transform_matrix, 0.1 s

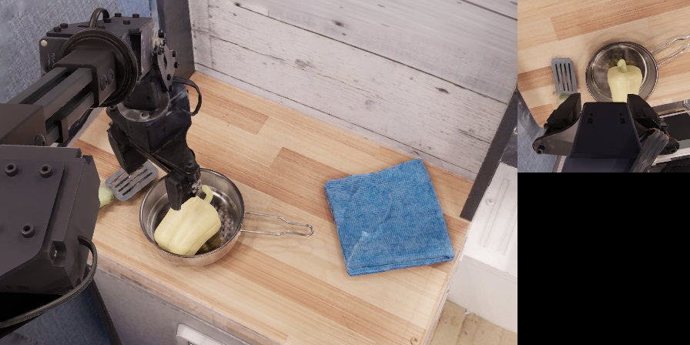R 246 106 79, -1 0 -100, -24 -97 1, 51. Camera -26 -140 586, 51 27 -82, 47 -88 0
matrix: 0.971 -0.239 -0.005 0.246 -0.239 -0.971 -0.004 0.106 -0.004 0.005 -1.000 0.079; gripper: 0.051

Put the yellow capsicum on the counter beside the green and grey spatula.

matrix: 0.977 -0.214 0.001 0.248 -0.214 -0.977 -0.001 0.094 0.001 0.001 -1.000 0.074; gripper: 0.052
